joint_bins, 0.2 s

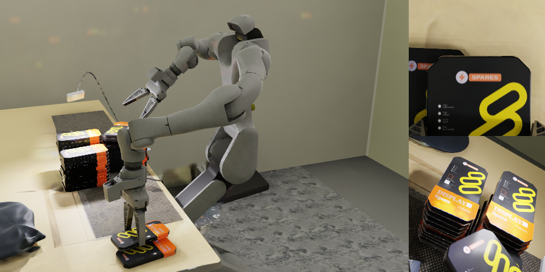R joints -145 -64 66 -168 108 -60 -54, 114 -255 279, 76 2 -65, 35 -86 37, 113. L joints 15 61 84 -79 -147 54 61, 251 349 47, 3 2 -100, 23 -97 -1, 94. Base. Camera 503 1707 887, -32 -88 -34, -94 34 0

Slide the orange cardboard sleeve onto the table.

127 123 82 122 75 149 135 229 106 114 163 112 110 93 134 188 128 128 128
